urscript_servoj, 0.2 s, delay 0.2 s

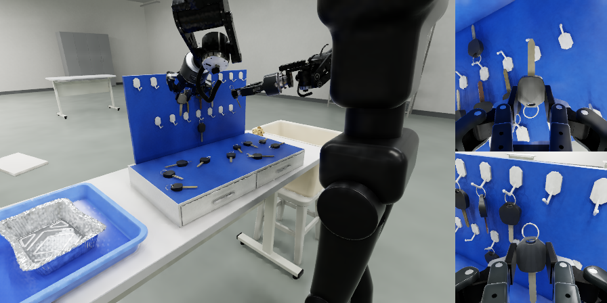R joints 50 -38 -3 104 -118 -23 -44, 444 -87 280, 90 36 -24, 38 -92 5, 33. L joints -66 44 20 -101 104 11 36, 466 147 288, 74 -18 -65, 42 88 24, 33. Camera -186 624 410, 64 -67 -36, -72 -69 0
servoj([0.8709, -0.6689, -0.0559, 1.8138, -2.0561, -0.4021, -0.7707]) # right
rq_move(159) # right
servoj([-1.1495, 0.7593, 0.3411, -1.7676, 1.8109, 0.1870, 0.6262]) # left
rq_move(160) # left

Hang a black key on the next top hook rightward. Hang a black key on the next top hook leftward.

servoj([0.6699, -0.5729, 0.1987, 1.7433, -2.2301, -0.3552, -0.7734]) # right
rq_move(198) # right
servoj([-1.0472, 0.7159, 0.2670, -1.7485, 1.7682, 0.3805, 0.7018]) # left
rq_move(207) # left
